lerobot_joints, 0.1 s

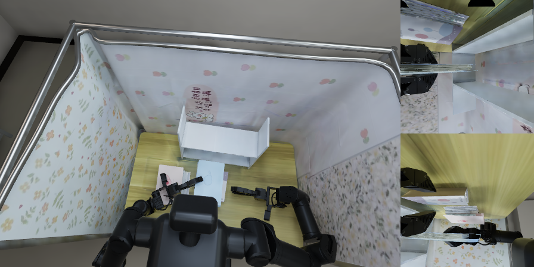R joints 29 -62 -11 -102 79 -69 -29, 243 -212 69, 14 93 -34, 4 34 94, 42. L joints 34 22 -5 -128 100 44 -6, 269 -21 137, 45 -90 1, 0 1 100, 19. Camera 33 -16 1280, 41 2 -91, 9 -100 2
{"right_j1.pos": 29.1, "right_j2.pos": -61.6, "right_j3.pos": -11.5, "right_j4.pos": -102.2, "right_j5.pos": 78.6, "right_j6.pos": -68.9, "right_j7.pos": -28.9, "right_grip.pos": 39, "left_j1.pos": 34.5, "left_j2.pos": 21.6, "left_j3.pos": -4.5, "left_j4.pos": -128.4, "left_j5.pos": 99.7, "left_j6.pos": 43.8, "left_j7.pos": -5.7, "left_grip.pos": 18}

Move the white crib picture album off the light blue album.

{"right_j1.pos": 28.5, "right_j2.pos": -65.3, "right_j3.pos": -11.1, "right_j4.pos": -103.6, "right_j5.pos": 71.0, "right_j6.pos": -68.4, "right_j7.pos": -18.4, "right_grip.pos": 39, "left_j1.pos": 34.5, "left_j2.pos": 21.6, "left_j3.pos": -4.5, "left_j4.pos": -128.4, "left_j5.pos": 99.7, "left_j6.pos": 43.8, "left_j7.pos": -5.7, "left_grip.pos": 0}
